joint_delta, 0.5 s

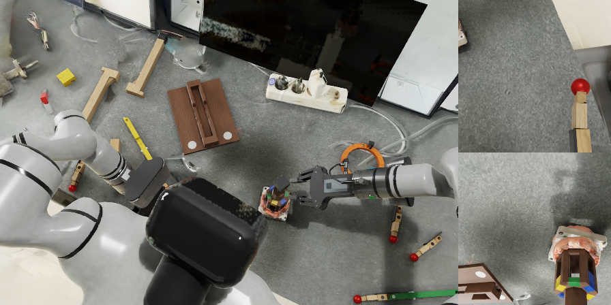R joints 58 84 -149 -44 -37 -73 235, 307 -52 147, -26 70 -66, -87 -46 -15, 30. L joints 12 -83 116 118 120 71 -112, 130 199 52, 2 -37 -93, -99 13 -7, 15. Camera 2 -65 1013, 32 19 -93, 51 -86 0

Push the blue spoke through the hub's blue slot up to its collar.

R391444588448534455278499 L449546438434260478768485
